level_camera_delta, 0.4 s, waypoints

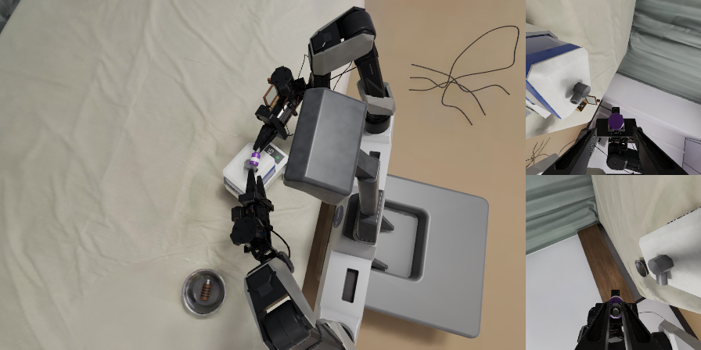R -13 770 312, -55 14 -82, 40 91 -11, 12. L -20 768 229, -7 15 99, -41 -91 11, 42. Camera 1051, 0 96 29, 100 0 0

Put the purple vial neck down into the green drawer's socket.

R501500499499500499489 L498504537500500500501
